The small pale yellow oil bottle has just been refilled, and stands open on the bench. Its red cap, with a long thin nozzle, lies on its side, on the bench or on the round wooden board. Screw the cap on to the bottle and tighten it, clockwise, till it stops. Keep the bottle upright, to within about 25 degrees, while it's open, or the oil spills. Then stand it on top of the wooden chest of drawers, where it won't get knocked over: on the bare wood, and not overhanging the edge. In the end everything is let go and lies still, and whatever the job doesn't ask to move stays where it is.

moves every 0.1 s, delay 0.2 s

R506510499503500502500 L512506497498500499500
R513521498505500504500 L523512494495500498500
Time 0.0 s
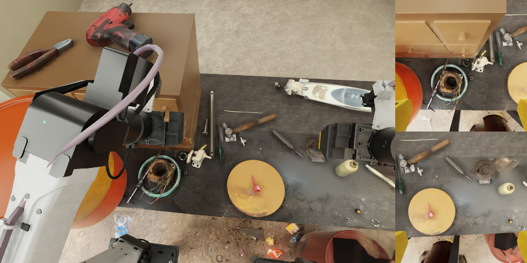C564 R573606295506589545599499488094 L470604305504587549600501491094

R516530495507499506500 L533518492493499498500
R515530494509497507500 L535521492492497498500
R513530494511496507500 L535522492492495499500
R506520496509495506500 L524515495494495500500
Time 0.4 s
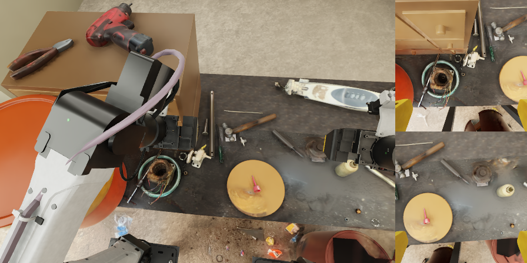C564 R579615295505587549599502485094 L478607303507589545599498488094

R505520497510494505493 L524515495495494500500
R508522499513494504493 L527516494495495501500
R512528496513495504500 L533519493494495501500
R505521496510495504500 L525515496496495501500
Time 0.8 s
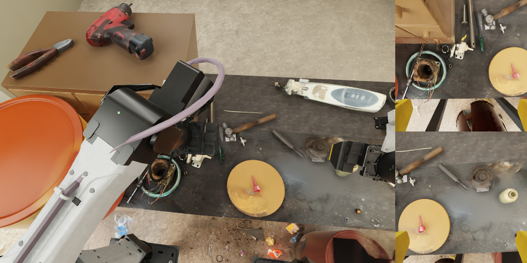C564 R585624294501582557599508486090 L488613301507593537599496490094

R505520498511495503500 L524516497496495501500
R509521499513495502500 L526517497495495501500
R512527497514496503500 L532522497493496501500
R506521497510495503500 L526516499495497500500
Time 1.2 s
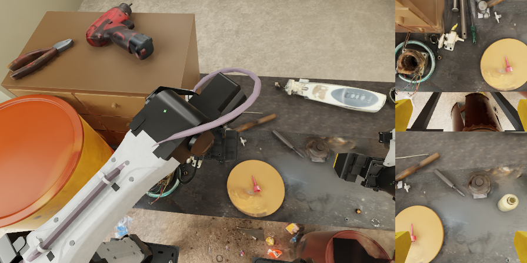C564 R591633293499575566598512487088 L497620298505595530600497493094

R505522498511495503495 L528514499495497498491
R510526500513495501495 L531515499494497497491
R512533498513496502500 L537521499491497497500
R505526498509495503500 L530517499493497497500
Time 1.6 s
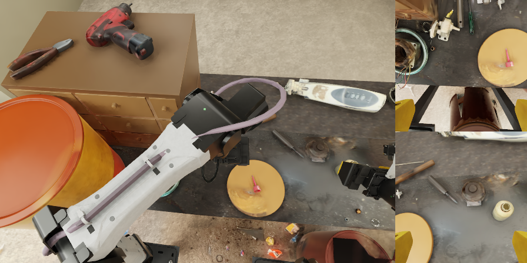C564 R597641292500567575599512490085 L505628297500598521600501496088

R505525498510495502500 L530518499492497496489
R510525499513496499500 L531519499491497496489
R512533496513496500500 L535526499489497496495
R503526496509496503500 L529521499491498496500
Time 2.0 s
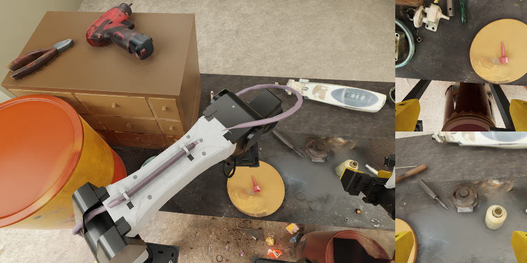C564 R603650292500558582599510492084 L512636296498599511600502499077

R504524497510496501494 L528521499490498496492
R509524498513496498494 L530522500489497495492
R512533496513497499500 L533530500487497496500
R502527495509497502500 L526524499489497496500
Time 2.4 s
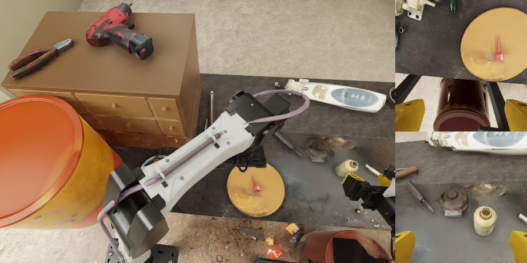C564 R609659292502548587600507494080 L519646296498600499600502501069

R501525497509496501500 L526524500489497496489
R505524499510497498500 L529523501488496495489
R507532498510497499500 L531530502486495496495
R500526496507498503500 L524525500488496497500
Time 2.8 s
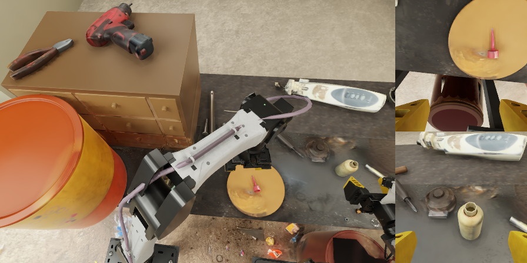C564 R615668291504539592600501495078 L526656296498599486600503504059

R497523499506498504500 L523526499488495497491
R498521502506498502500 L524525500487495496491
R497526503504498505500 L525529500486494496500
R496520502502499507500 L517523499489495497500
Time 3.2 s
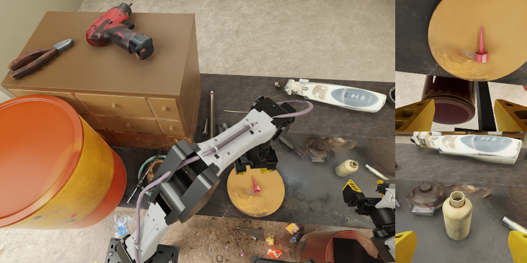C564 R618677292505531595600495496078 L533666296499597474600503507051

R498512503502499505500 L513519499491496497500
R501507505503499502500 L513513500493497496500
R500509506502499503500 L512515501493497497500
R500509505502499504500 L510516500493497498500
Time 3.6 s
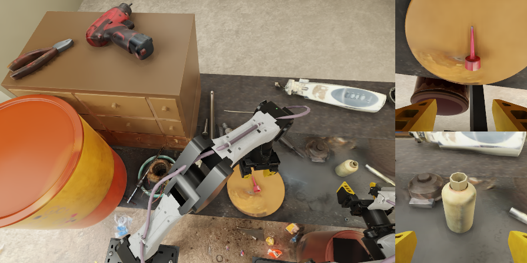C564 R618684292504530595600498496078 L537674295501593463599503510049

R499506505502499503500 L508513501494497498500
R499503505501498502500 L506509501495498497500
R498501505501498503500 L506506501496498497500
R499500504501498502500 L506507501497499497500
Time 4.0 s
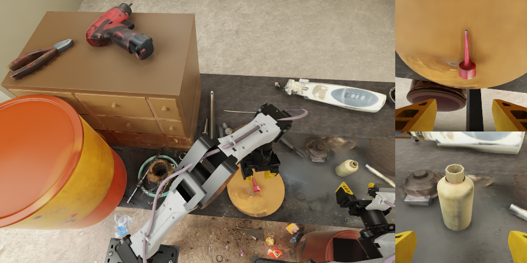C564 R618686292505529595600498495078 L538680294501591458599504512049

R499500504 L505510501497499497500
R499500504 L505511501497499497500
R498501503501498502500 L504510500497499498500
R497501502501499503500 L502509500497499498500
